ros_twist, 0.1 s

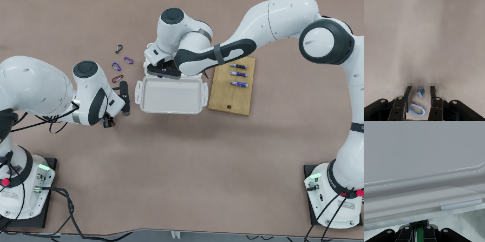R 421 67 22, 1 10 -99, 13 99 10, 13. L 222 267 14, 0 -1 -100, -98 -18 0, 32. Camera -271 -11 1123, 41 1 -91, 3 -100 1

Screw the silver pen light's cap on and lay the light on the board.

right_twist: {linear: {x: 0.000, y: 0.000, z: 0.000}, angular: {x: 0.00, y: 0.00, z: 0.00}}
right_gripper: {position: 0.028}
left_twist: {linear: {x: 0.000, y: 0.000, z: 0.000}, angular: {x: 0.00, y: 0.00, z: 0.00}}
left_gripper: {position: 0.032}
